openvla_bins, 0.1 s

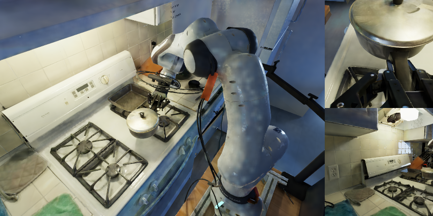R -49 19 947, -37 92 -13, -89 -30 35, 26. Camera 780, 0 -73 -68

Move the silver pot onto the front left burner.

121 134 122 129 128 128 0
